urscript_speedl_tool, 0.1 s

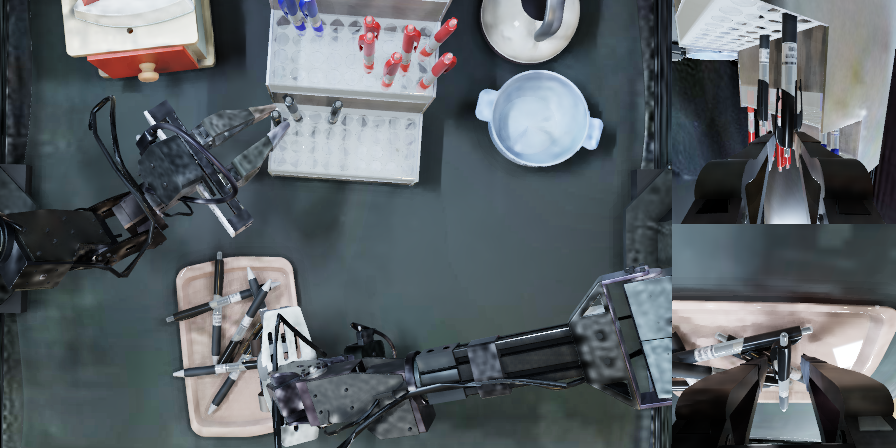R -82 823 -155, -34 94 -4, 13 1 -99, 26. L -60 693 124, 80 15 58, -58 0 81, 13. Camera 852, 1 100 2, 100 -1 0

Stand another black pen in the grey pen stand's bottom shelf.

speedl(in_tool([-0.005, 0.005, 0.010, 0.00, 0.00, 0.00]), a=5) # right
rq_move(141) # right
speedl(in_tool([0.012, -0.006, 0.004, -0.01, -0.02, -0.01]), a=5) # left
rq_move(255) # left
